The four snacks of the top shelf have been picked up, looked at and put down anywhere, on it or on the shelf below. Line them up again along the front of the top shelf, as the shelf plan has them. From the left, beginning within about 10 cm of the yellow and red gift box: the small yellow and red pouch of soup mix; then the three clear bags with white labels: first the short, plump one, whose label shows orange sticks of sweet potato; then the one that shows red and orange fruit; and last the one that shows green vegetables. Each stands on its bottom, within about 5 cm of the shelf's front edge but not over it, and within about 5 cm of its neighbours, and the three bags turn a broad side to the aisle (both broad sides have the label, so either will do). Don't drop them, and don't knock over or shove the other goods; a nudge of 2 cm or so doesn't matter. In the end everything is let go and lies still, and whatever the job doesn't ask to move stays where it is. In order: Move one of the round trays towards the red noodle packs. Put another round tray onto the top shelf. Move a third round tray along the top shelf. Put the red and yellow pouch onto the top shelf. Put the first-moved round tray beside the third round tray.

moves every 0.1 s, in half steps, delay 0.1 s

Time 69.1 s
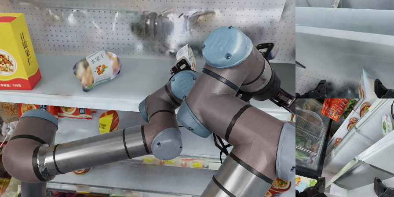C537 R586597382567564538451500587088 L553630445537547580408528526087

L528562283512532499500
L517554315510528500500
L507540369508520498500
L503524419504512499500
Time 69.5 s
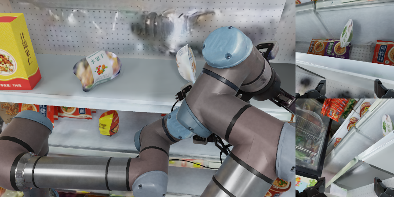C537 R586597382567564538451500587088 L557637421547543577412526539087

L500512457504506499500
L499506480
L500502490
L499502496
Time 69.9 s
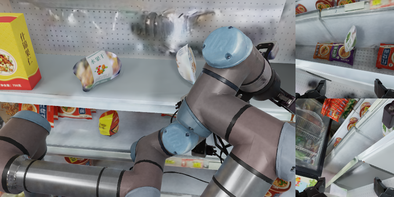C537 R586597382567564538451500587088 L557638416549542577413526541087

hold
hold
hold
hold
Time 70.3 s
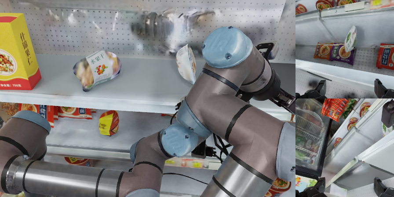C537 R586597382567564538451500587088 L557639416549542577413526541087

hold
L507510504
L528538514
L554580528
L581630546502502501500
L598674567
L602706582505504503500
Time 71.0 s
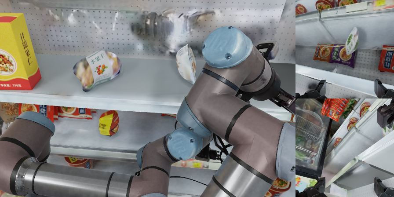C537 R586597382567564538451500587088 L564649419549541577413526542087

L595724594507504502500
L570676576504502501500
L553670576506502501500
L539650569
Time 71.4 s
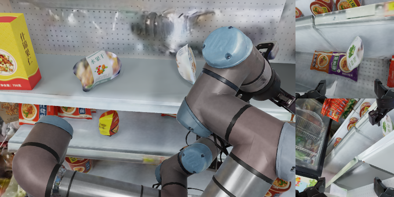C537 R586597382567564538451500587088 L574672429550540577413525544087

L528624557
L518590541
L510556524
L505532513
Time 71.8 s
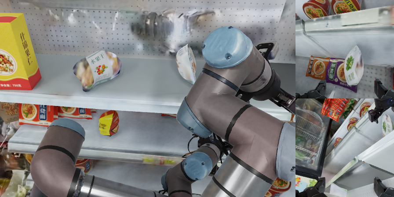C537 R586597382567564538451500587088 L577685435550538577414524544087

L502518508
L501512504
L500508502
L500506502
